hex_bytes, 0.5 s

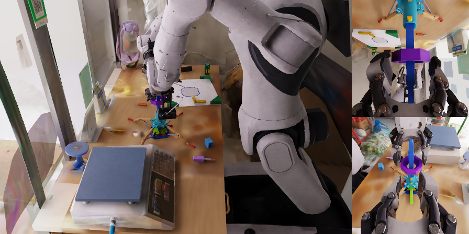R -85 602 1123, 18 26 -95, -98 0 -18, 32. L -71 641 1041, -12 78 61, -98 0 -19, 67. Camera 825, 0 58 82, 100 0 0

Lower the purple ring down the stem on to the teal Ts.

800800800800800800BCC8CE8078FB8018008039A3
